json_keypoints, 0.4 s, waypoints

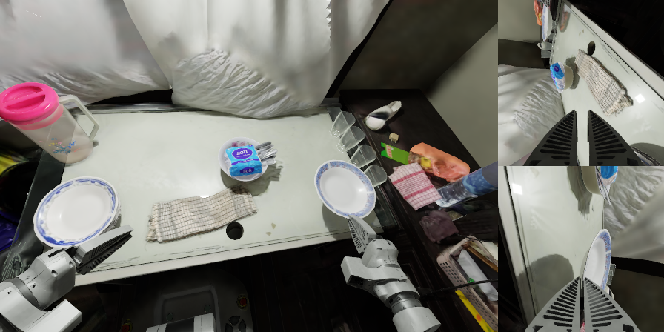R 330 -551 129, 84 -21 -49, 50 -3 87, 3. L 375 75 168, 59 -63 -50, -34 37 -86, 19. Base. Camera 222 -117 729, 47 -21 -86, -18 -97 14
{"right": {"points": [228.8, -525.6, 187.9, 324.5, -550.8, 119.0, 335.7, -551.6, 138.6]}, "left": {"points": [304.0, 151.1, 228.9, 367.9, 82.3, 151.7, 381.2, 68.0, 185.3]}, "base": [0.0, 0.0, 0.000]}

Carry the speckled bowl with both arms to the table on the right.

{"right": {"points": [225.5, -528.0, 184.7, 321.5, -553.2, 116.5, 331.5, -553.9, 133.8]}, "left": {"points": [303.9, 151.0, 229.0, 367.6, 82.6, 151.0, 381.5, 67.7, 185.8]}, "base": [-0.3, -0.2, 0.000]}
